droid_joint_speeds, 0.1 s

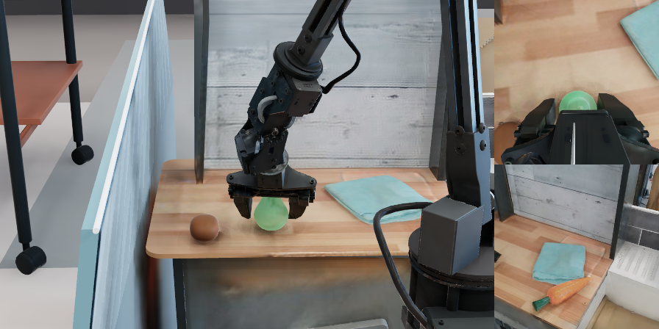R joints 44 10 47 -67 29 114, 250 148 29, 53 -9 -84, -17 -99 0, 45. Camera -548 205 403, 93 -3 -37, -4 -100 0

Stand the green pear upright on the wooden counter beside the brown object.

[-0.01, -0.02, 0.02, -0.02, -0.01, -0.01, 0.04]
